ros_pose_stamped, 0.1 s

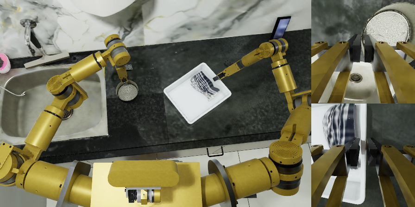R 530 -367 53, 9 32 -94, 57 -79 -22, 13. L 484 134 122, -1 0 -100, -95 -30 1, 5. Camera -34 -29 1328, 31 0 -95, -1 -100 -1
right_pose: {position: {x: 0.5302, y: -0.3671, z: 0.0528}, orientation: {x: -0.943, y: -0.287, z: -0.091, w: 0.142}}
right_gripper: {position: 0.0125}
left_pose: {position: {x: 0.4842, y: 0.1338, z: 0.1221}, orientation: {x: 0.806, y: -0.591, z: -0.006, w: 0.003}}
left_gripper: {position: 0.0052}

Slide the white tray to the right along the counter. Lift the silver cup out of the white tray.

right_pose: {position: {x: 0.5309, y: -0.3671, z: 0.0530}, orientation: {x: -0.943, y: -0.287, z: -0.091, w: 0.142}}
right_gripper: {position: 0.0405}
left_gripper: {position: 0.0000}
